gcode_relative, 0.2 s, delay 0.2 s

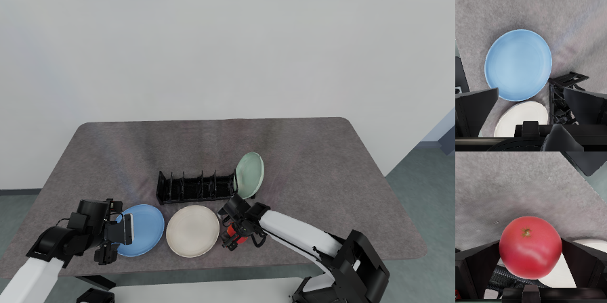R 215 -105 61, 20 15 -97, -62 79 -1, 76. L 205 270 168, 48 -1 -88, 88 -4 48, 92. Camera -71 -45 834, 65 -4 -75, -4 -100 1

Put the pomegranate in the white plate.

T1 G91 G1 X-0.4 Y-0.8 Z-1.8 A-0.3 B0.3 C0.0 S35.5
T2 G91 G1 X0.0 Y0.0 Z0.0 A0.0 B0.0 C0.0 S92.3
